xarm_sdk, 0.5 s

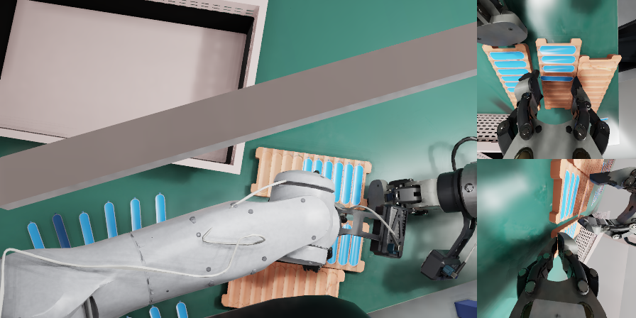R 275 -239 21, 13 80 -58, 9 58 81, 0. L 240 -152 36, -8 -21 -98, -93 37 0, 56. Camera 205 -17 1186, 15 -4 -99, -23 -97 0
right.set_servo_cartesian([275.3, -239.2, 21.0, 125.8, 0.0, 170.8])
right.set_gripper_position(0)
left.set_servo_cartesian([239.9, -151.8, 36.3, -179.9, -12.7, -111.7])
left.set_gripper_position(395)

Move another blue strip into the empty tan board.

right.set_servo_cartesian([275.5, -239.3, 21.1, 125.7, 0.0, 170.8])
left.set_servo_cartesian([236.9, -151.3, 32.2, -179.8, -12.8, -111.9])
left.set_gripper_position(355)
